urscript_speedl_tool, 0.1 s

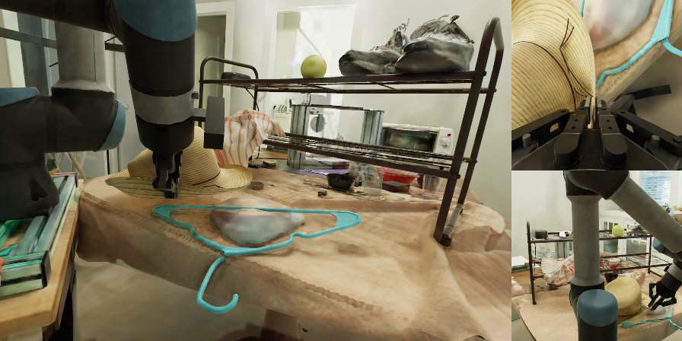R -134 142 437, -10 86 51, 12 52 -85, 6. Camera 232, 2 23 97, 100 -8 0

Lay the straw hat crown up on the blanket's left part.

speedl(in_tool([-0.007, -0.001, -0.006, 0.01, -0.10, -0.17]), a=5)
rq_move(255)
